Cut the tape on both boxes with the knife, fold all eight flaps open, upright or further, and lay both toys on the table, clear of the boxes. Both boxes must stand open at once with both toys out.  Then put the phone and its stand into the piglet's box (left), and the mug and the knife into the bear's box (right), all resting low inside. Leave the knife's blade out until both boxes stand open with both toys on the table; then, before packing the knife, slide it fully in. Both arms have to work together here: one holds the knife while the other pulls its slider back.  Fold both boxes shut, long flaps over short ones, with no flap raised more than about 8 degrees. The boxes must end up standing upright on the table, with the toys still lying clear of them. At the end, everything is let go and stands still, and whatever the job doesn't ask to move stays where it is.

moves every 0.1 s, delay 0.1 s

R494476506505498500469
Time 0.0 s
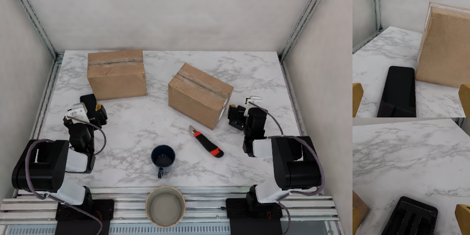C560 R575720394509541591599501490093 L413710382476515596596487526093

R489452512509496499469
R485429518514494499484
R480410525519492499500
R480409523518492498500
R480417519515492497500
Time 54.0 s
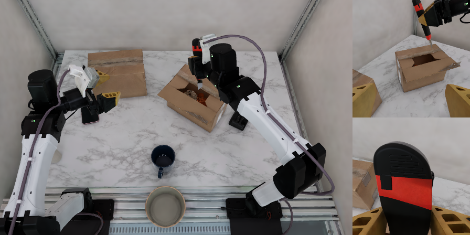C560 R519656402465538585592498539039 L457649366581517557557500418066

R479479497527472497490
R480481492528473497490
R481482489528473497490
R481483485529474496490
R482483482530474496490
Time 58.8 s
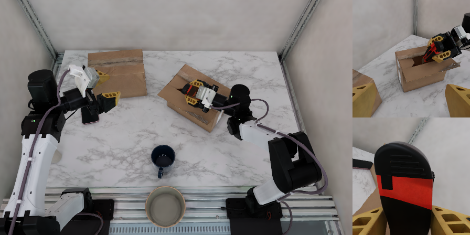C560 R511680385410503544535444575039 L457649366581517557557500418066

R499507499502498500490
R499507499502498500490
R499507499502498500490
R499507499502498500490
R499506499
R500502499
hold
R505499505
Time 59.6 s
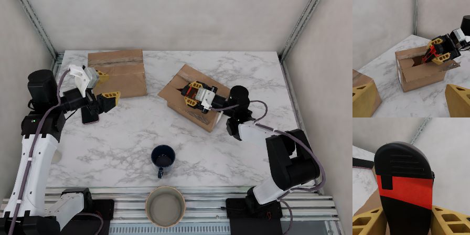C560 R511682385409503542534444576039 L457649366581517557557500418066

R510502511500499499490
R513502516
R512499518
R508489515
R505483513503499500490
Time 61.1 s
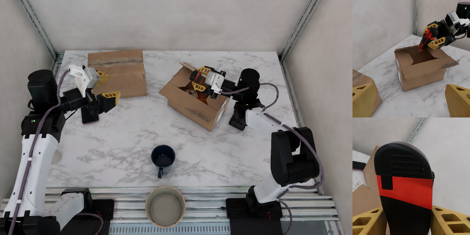C560 R517671395409502540532443576039 L457649366581517557557500418066

R513481516487501505490
R513485517484501506490
R513488518482501506490
R513488519481501506490
R513489519481501507490
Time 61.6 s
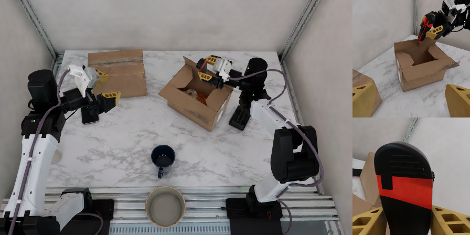C560 R522665400409501541536453581039 L457649366581517557557500418066

R513489519481501507490
R513491520480501507490
R512491520480501507490
R512492521480501508490
R512493520480500508490
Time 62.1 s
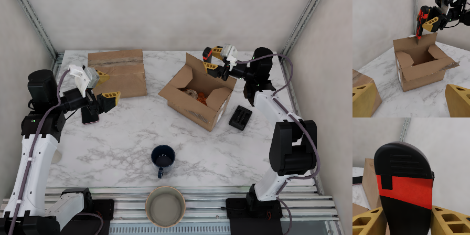C560 R526661407409501541539470587039 L457649366581517557557500418066

R513493520480500508490
R513493520480501507490
R514494520482501507490
R514496520483501506490
R514499520484501506490
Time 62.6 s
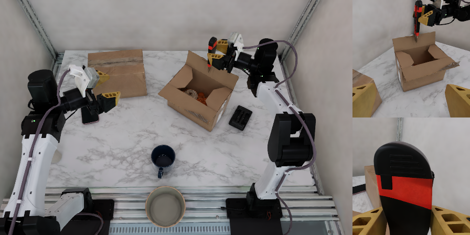C560 R530659415409501541541488590039 L457649366581517557557500418066

R514500520484501505490
R514501519488500504490
R514502519491500503490
R513504517495500502490
R512505515497501501490
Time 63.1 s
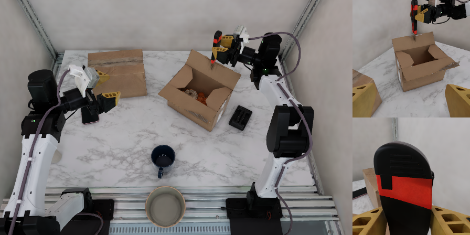C560 R534661422409501541541498591039 L457649366581517557557500418066

R509502510
R506497507
R498490501
R492487496
R487485490498501501490
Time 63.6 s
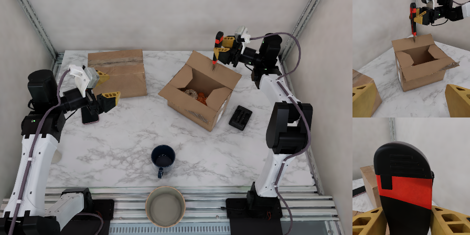C560 R536664424409502542542501591039 L457649366581517557557500418066

R484484484497502501490
R483473480497502501490
R485458479
R490447482
R493445484499503501490
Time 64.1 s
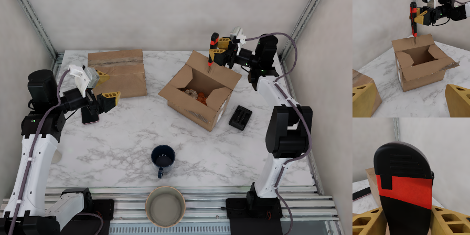C560 R531661419408503540540502592038 L457649366581517557557500418066

R497458490500503500490
R501472494
R501483495
R501485496
R501484496
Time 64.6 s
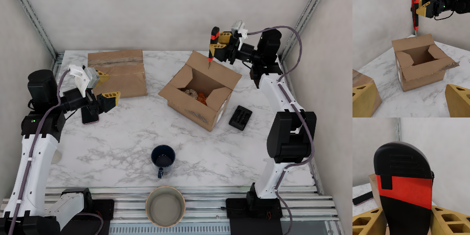C560 R530653417408502540540501592038 L457649366581517557557500418066

R501484496
R501483496
R501483496
R500483496
R500486497
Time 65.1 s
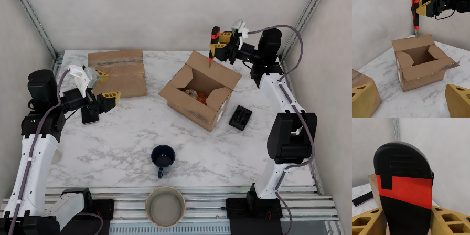C560 R531653417409503542542503591038 L457649366581517557557500418066

R500489498
R500489498
R500489498
R500489498
R500489498
R500489498
R500489498
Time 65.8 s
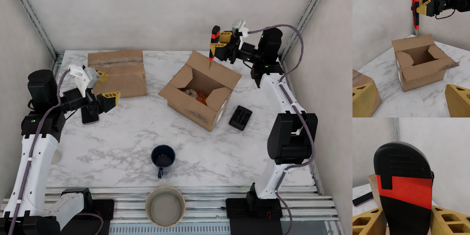C560 R531652417409503542542503591038 L457649366581517557557500418066

R500490497
R500492497
R499495498
hold
hold
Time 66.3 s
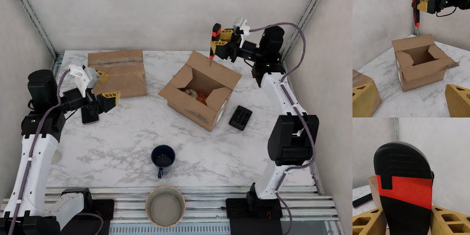C560 R531649417410502542543501590038 L457649366581517557557500418066

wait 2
R492507508493501499490
R485513516486503497490
R481520521480504496490
R481536525474505495490
R484556526468506494490
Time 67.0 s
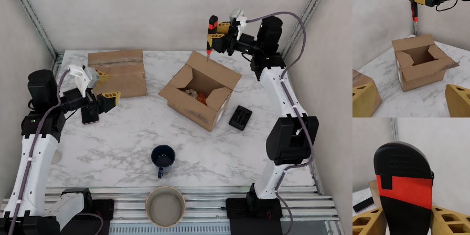C560 R526642418410506544544505590038 L457649366581517557557500418066

R487566524465507492490
R487566517466506491490
R487561510468505490490
R487558503469504489490
R487558499469504488490
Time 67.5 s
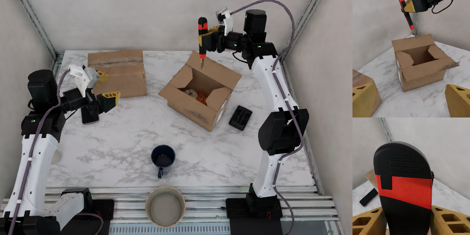C560 R521653423416528546553528580038 L457649366581517557557500418066

R489561496471503489490
R491564494473502489490
R496560497481501492490
R499553502489501495490
R506547503494500499490
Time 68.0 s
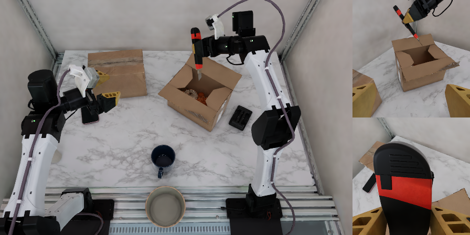C560 R517663420422548541560539569038 L457649366581517557557500418066

R512545501496499501490
R513530499
R514513497505498503490
R513504496508497504490
R509503495508496504490
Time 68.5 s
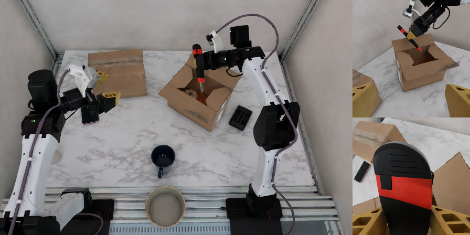C560 R521680418425555537563544563038 L457649366581517557557500418066

R506505496506495504490
R504508497504495504490
R504509497504496504490
R504509496503496504490
R504507495503496504490
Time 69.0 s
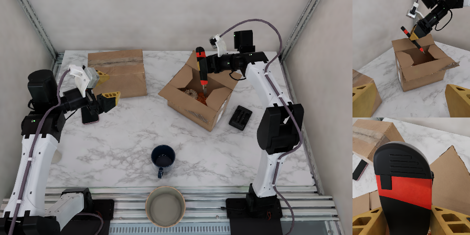C560 R524683417425554538563542565038 L457649366581517557557500418066

R503503497504496505490
R500504496502496504490
R498505496500497504490
R497504497500497503490
R497504497500497503490
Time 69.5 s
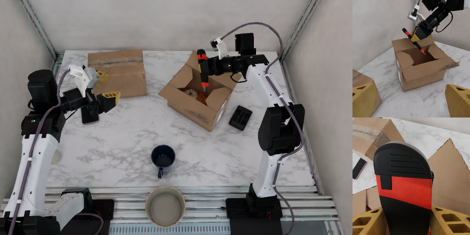C560 R525685417425554538563542565038 L457649366581517557557500418066

R497504497500497503490
R498504497500497503490
R498504497500497503490
R497504497500497503490
R497504497500497503490
R497504497500497503490
R497504497500497503490
R497504497500497503490
R498503498501497503490
R499501499501498502490
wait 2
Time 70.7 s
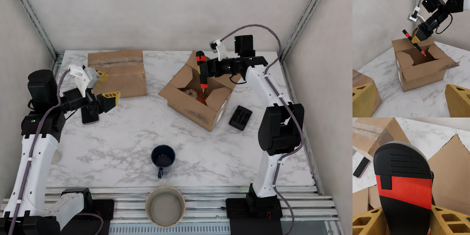C560 R524686415423552536561544566038 L457649366581517557557500418066

hold
hold
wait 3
R507500496
R512500490499499501490
R514499488
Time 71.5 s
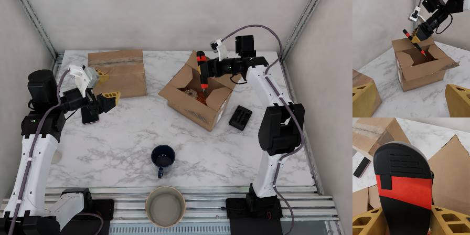C560 R525686415422551536560544567038 L457649366581517557557500418066

R513496488
R510496487
R508497486
R505491489499499500490
R504484493
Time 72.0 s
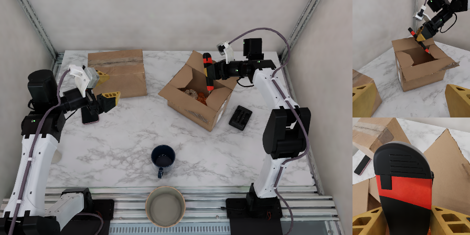C560 R531685413422550537560543568038 L457649366581517557557500418066

R502481493
R502477493
R504475493
R505475491
R506476489
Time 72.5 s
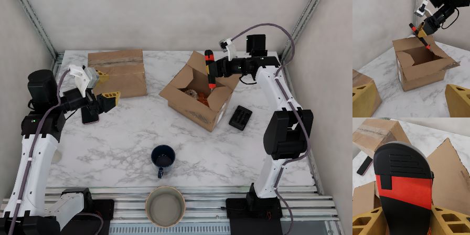C560 R532680412422550537559543568038 L457649366581517557557500418066

R506476488
R507476487
R508476487
R509477486
R509478485
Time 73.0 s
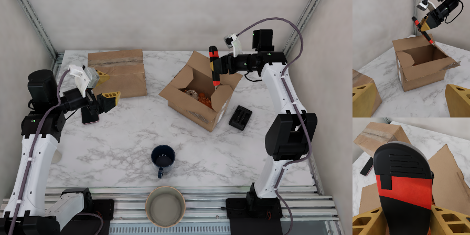C560 R535673410422550538560543568038 L457649366581517557557500418066

R509479484
R508480483
R510485482497499500490
R510491481496499500490
R512495480496499500490
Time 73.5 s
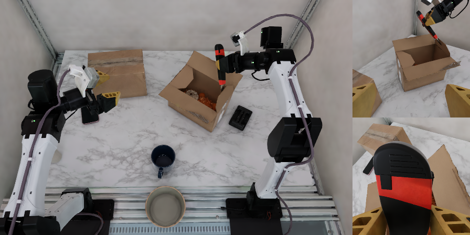C560 R539668408422550538560542568038 L457649366581517557557500418066

R512498480496499501490
R511502480495499501490
R511507480494499501490
R506508483494499501490
R502508486493499501490
